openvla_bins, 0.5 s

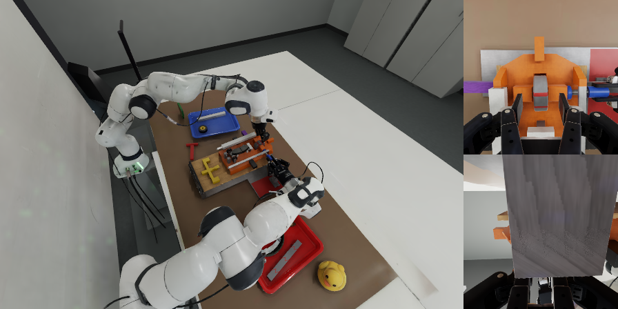R 205 21 1016, -47 -70 53, -88 37 -30, 21. L 156 -91 1024, 19 52 84, 45 71 -54, 50. Camera 951, 0 -61 -79

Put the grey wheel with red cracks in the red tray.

128 128 128 128 128 128 0 128 137 140 128 128 128 146
